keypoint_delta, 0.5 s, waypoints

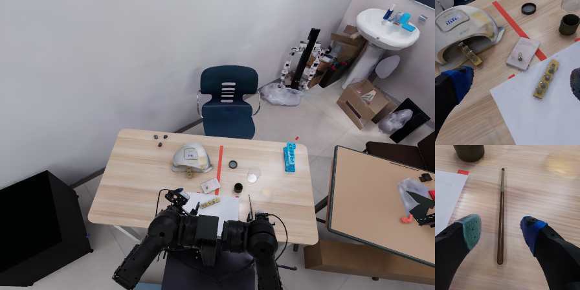R 221 1200 343, -8 51 86, 100 -1 10, 37. L -98 1059 378, 48 44 76, 80 13 -58, 94. Camera 1254, 2 85 53, 100 -3 0

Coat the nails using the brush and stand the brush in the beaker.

R499545499504499501495500500
